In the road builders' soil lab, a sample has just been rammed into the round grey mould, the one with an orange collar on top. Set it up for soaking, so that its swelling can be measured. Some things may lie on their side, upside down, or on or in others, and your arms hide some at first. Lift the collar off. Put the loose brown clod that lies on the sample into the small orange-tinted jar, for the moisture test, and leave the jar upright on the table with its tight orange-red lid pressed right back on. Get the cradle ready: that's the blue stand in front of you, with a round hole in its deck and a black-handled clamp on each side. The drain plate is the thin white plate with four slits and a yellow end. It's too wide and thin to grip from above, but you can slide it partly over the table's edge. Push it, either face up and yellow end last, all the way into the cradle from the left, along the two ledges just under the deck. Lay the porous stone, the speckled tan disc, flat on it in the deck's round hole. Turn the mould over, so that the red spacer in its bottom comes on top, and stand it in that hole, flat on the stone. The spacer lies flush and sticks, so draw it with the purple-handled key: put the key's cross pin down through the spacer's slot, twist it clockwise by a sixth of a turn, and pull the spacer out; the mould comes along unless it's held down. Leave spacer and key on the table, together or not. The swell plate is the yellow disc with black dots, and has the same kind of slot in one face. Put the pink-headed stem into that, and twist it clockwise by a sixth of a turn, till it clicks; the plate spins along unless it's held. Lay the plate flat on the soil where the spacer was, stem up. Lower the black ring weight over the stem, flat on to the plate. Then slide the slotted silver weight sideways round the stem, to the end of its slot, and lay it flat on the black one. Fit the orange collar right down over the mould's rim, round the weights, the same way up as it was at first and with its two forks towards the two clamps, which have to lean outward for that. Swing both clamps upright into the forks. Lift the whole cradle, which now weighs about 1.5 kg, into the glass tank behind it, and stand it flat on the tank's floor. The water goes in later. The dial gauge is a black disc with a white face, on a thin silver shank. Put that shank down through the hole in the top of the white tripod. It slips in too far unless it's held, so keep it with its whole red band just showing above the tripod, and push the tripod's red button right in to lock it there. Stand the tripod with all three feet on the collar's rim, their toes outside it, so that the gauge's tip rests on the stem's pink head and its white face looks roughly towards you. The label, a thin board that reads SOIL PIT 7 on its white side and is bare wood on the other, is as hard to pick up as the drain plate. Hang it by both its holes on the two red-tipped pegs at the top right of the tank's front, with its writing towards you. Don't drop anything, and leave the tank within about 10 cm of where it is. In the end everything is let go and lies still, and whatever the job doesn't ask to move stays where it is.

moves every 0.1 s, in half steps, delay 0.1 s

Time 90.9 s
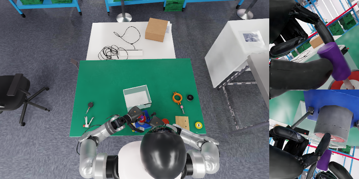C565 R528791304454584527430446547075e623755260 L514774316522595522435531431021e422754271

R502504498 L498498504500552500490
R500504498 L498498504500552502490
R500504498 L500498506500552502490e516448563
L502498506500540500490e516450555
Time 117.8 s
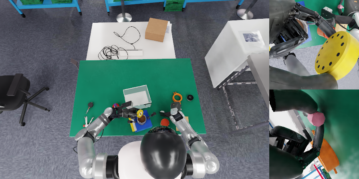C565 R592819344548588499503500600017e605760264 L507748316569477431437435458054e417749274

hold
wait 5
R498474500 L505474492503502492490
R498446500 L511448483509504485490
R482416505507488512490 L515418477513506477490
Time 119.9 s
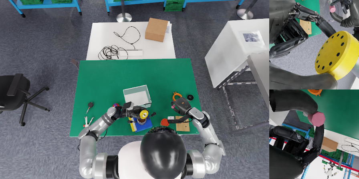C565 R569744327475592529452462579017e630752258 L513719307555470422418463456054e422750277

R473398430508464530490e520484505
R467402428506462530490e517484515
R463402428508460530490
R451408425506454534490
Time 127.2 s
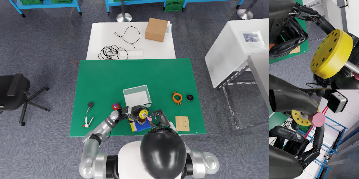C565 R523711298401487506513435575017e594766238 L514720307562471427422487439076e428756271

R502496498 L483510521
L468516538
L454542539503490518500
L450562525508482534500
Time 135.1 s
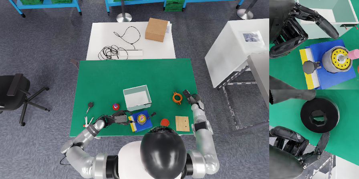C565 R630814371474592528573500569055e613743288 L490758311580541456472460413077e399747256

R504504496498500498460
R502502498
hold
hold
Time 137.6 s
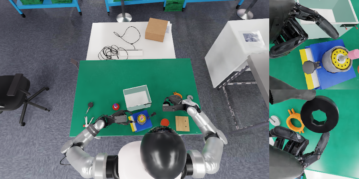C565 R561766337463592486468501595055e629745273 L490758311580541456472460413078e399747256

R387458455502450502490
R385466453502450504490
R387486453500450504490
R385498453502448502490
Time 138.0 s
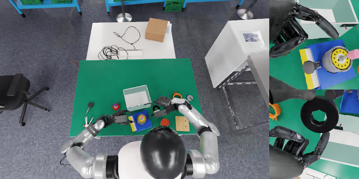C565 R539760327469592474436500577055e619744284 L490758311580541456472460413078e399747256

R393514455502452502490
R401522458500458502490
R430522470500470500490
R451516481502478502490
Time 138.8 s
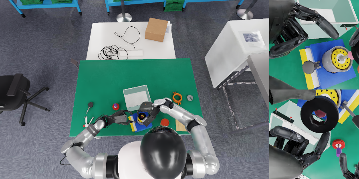C565 R515766316480591465412499547055e602741294 L490758311580541456472460413078e399747256

R498496502
R498496502
R498496502
R498496502
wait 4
R500512500502502498490
R500522500504502498490
R500528498
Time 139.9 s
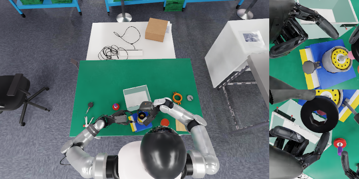C565 R515766317480592466412498548055e602740294 L490758311580541456472460413078e399747256

R502526498
R502534498
R502544496
R504550496
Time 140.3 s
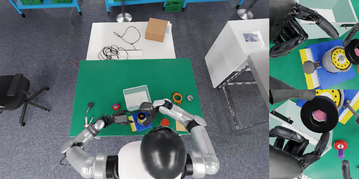C565 R515771317480592467412498548055e602742293 L490758311580541456472460413078e399747256

R502548496
R502548496
R502546494
R502536494
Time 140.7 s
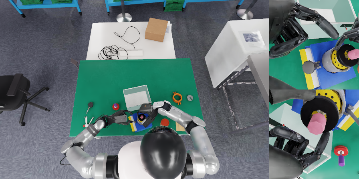C565 R515780317480592467412498548055e601743292 L490758311580541456472460413078e399747256

R502526494
R500516496
R500508496
R500504496
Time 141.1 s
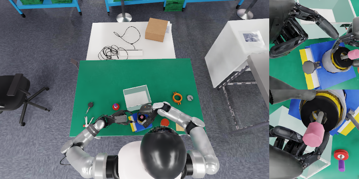C565 R515784317480592467412498548055e600744291 L490758311580541456472460413078e399747256

R502504496
R502504496
R500504496
R500502498
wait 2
R494500502500500500531
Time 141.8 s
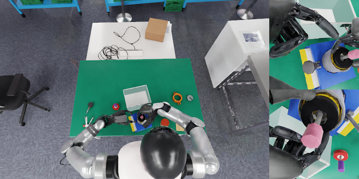C565 R515785317481592467412499548055e600744291 L490758311580541456472460413078e399747256

R490500505502500500531
R492500505502500500525
R498502504500500498507
R500474504
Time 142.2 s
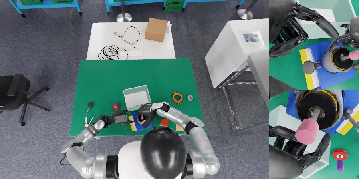C565 R514785317481592467412499548076e599744291 L490758311580541456472460413078e399747256

R500446502
R500432506
R503432508
R533442520502514500500
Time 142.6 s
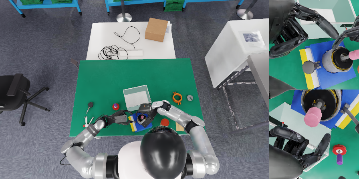C565 R513775317481592466412500547077e601743292 L490758311580541456472460413078e399747256

R562450534502528498500
R599484544500542494506
R615506551502550494506
R628526552500554494506
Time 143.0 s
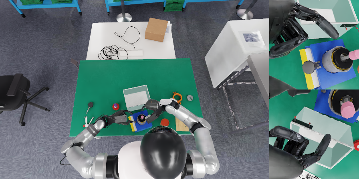C565 R527767324476593472425500566079e611743288 L490758311580541456472460413078e399747256

R623530550500554496505
R621540548500552494506
R621544548500552494505
R619548546498550494505
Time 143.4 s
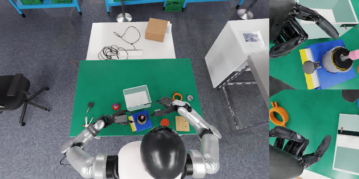C565 R552774335471594484455502589084e624746277 L490758311580541456472460413078e399747256

R619552546498550494500
R617554547500550494505
R617556547500550494505e506514466
R615560545498550494506e496516472
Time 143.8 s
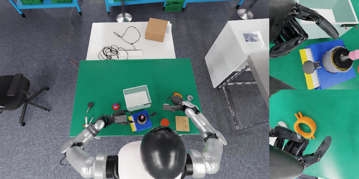C565 R575783345470595495490502599088e630747269 L490758311580541456472460413078e399747256

R611560545498550496505
R609558545500550494505
R611556547500550494500
R607556545500550496505
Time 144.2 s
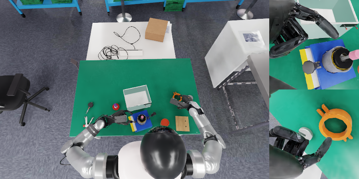C565 R599795355474597505526502597092e628749266 L490758311580541456472460413078e399747256

R609552549500550496505
R603546549500546496506
R599538550502544496505
R573524539502534498500
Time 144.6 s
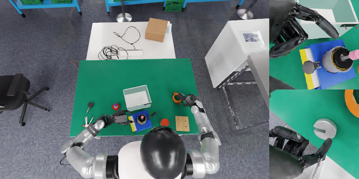C565 R621807364481597512557501582096e623750272 L490758311580541456472460413078e399747256

R548514529500524500500
R521504517500512500500
R505498508
hold
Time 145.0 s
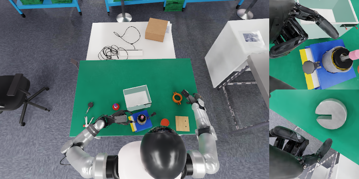C565 R630810368484598515569500573096e619747280 L490758311580541456472460413078e399747256

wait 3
R500514504
R498528504
R494534502
R494532500
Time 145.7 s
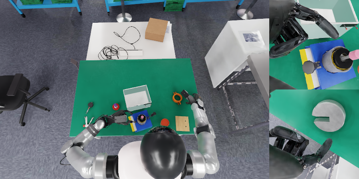C565 R630814369484597515569500573096e616746283 L490758311580541456472460413078e399747256

R492522497
R488514493
R492508493500500500460
R495508492500500500460
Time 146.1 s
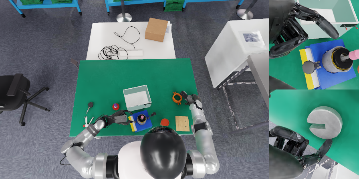C565 R629817369484597516569500572088e612745287 L490758311580541456472460413078e399747256

R500504496500500500460
R502502498500500500460
R502502498500500500460
R502502498500500500460
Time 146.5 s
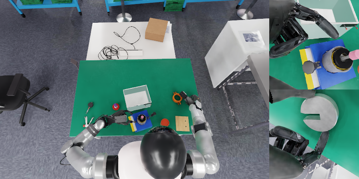C565 R628818368484597516569499573056e612745286 L490758311580541456472460413078e399747256

R502502498500500500460
hold
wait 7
R500476498 L508474497518504503500
R498452496498498502490 L516446497534508506500
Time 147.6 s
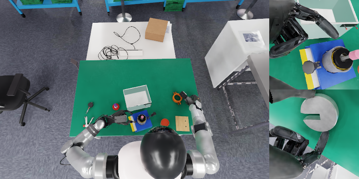C565 R628817368484597516569500572056e613746284 L490758310579543456472462412078e399747256

R469430484499488520490 L522416497551512507500
R440422470498480536490 L524402496561514508500
R423420459497474542490 L528398494563516508500
R417422453495472546490 L528400492563516508500
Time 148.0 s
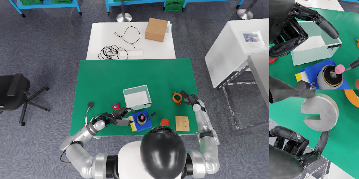C565 R619804363464593510560515578056e623750272 L495742309573561469465494406078e399744262

R415422453495472550490 L528404492563516506505
R415422453495474550490 L528408494565516506505
R413422455495474548490 L530418492565516508500
R413422455495472550490 L529426490563516508500
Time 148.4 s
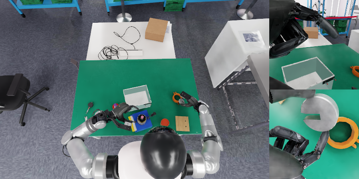C565 R601789353432573495534538586056e627751265 L500724308566575493455533417080e401739272

R411422454495472550490 L529438490563516508500
R409424454495472550490 L530446492563516508500
R407424454495472550490 L529462490561516508505
R407422454495474552490e506496502 L529474490563516508505
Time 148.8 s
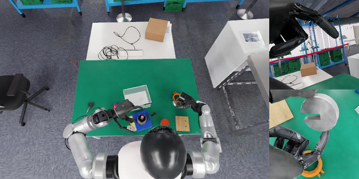C565 R582773343413543476500549587056e626752264 L506712307562576521444562445081e405733282

R407424452495472552490e510492503 L529494488561516508500
R413430449493470547490 L529508490561516510500
R409422454495472548490 L527528490557514510500
R403420452495472552490 L525538490553514509500e514512501
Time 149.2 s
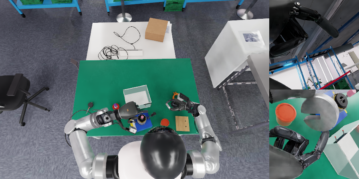C565 R564758333410506457465547581056e624753264 L511712305561564547435575483083e408729287

R403420450495472552490e473504522 L518538493536512506500e512518497
R405420450495472552490e474502528 L514532495522508503500
R407424450495470550490 L508518497510504503500
R405420450495470552490 L504508496
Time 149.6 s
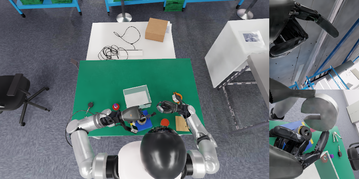C565 R545743323424472442435532569056e617755268 L514718304562553558432573506083e409731287

R409422454495472550490e428512527
R415426455495474548490e425508525
R438446466498480534490
R454460477500486524490
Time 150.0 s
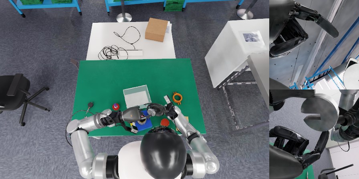C565 R528729314450447432417509554056e603758271 L515719304562553557432573507083e410731287

R479476489499494512490
R492486495
R500494498
R500496498
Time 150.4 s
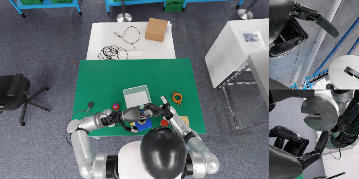C565 R524726312457443430414503551056e597758272 L515719304562553557432573507083e410731287

R500496498
R500496498
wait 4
L509506509
L517514519500498500500
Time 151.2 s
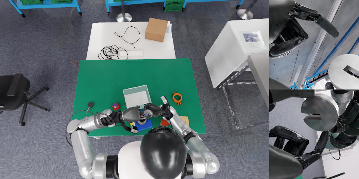C565 R524725312457443430414503551056e597758272 L515719304562553557432573507083e410732287

L521518521
L523518521
L521518519
L519516517498498498500
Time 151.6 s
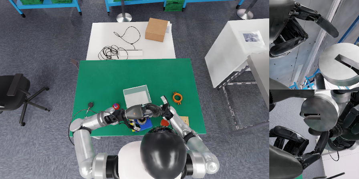C565 R524725312457443430414503551056e597758272 L519722309562553558432573506083e414733288

L511510509498498498460
L504504502498500500460e498492506
L500500500500500500460e494488504
L500502500500500500460
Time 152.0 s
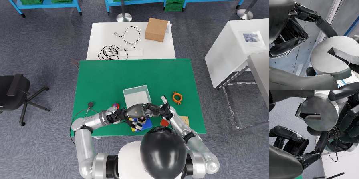C565 R524725312457443430414502551056e597758272 L521724310562553558432573505054e416733289

L500502500500500500460
L500502500500500500460
hold
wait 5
R494500504500500500530
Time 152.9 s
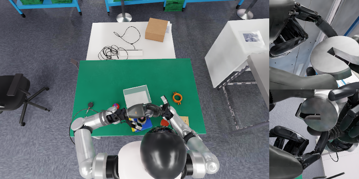C565 R524725312457443430414503551056e597758272 L521724310562553558432573505054e415733289

R488500507500500500530
R490500505500500500524
R500498504500500502506
R513512519
